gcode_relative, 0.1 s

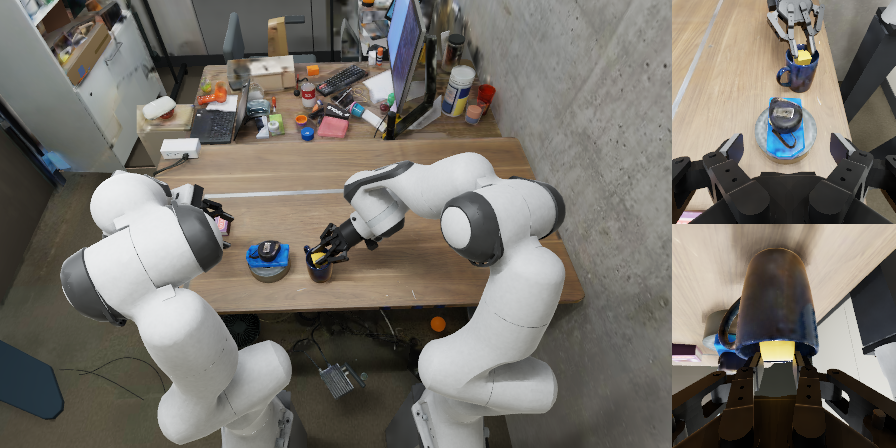R 425 71 122, -21 77 -60, -97 -25 1, 29. L 466 329 205, 0 -71 -70, -100 1 0, 85. Camera -185 45 1152, 57 -2 -82, -5 -100 -1

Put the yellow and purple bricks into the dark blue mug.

T1 G91 G1 X-0.2 Y0.3 Z-1.0 A0.0 B0.0 C0.0 S4.5
T2 G91 G1 X0.0 Y0.0 Z0.0 A0.0 B0.0 C0.0 S84.9
